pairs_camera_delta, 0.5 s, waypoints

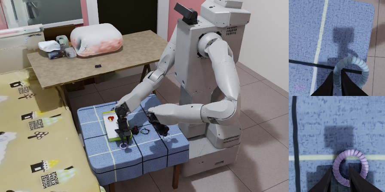R -118 295 1826, 14 97 22, -94 20 -28, 25. L 129 242 1813, 36 63 68, 49 49 -72, 11. Camera 1299, 0 -83 -56

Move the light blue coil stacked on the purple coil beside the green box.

R: position x=+2 y=-47 z=-15 rotation rx=-3.8 ry=+3.0 rz=+1.6 grip=+1 | L: grip=-6
